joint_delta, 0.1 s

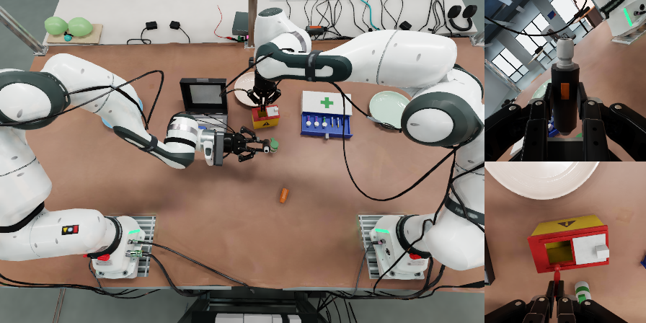R joints 24 48 26 -72 -9 105 48, 492 -35 148, -26 0 -97, -1 -100 0, 8. L joints 8 43 -48 -131 -109 124 -145, 308 -28 180, -12 -99 0, -76 9 -64, 29. Camera -11 32 940, 33 2 -95, -1 -100 -3

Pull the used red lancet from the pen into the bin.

R497497501493501505498493 L500500500500500500500472
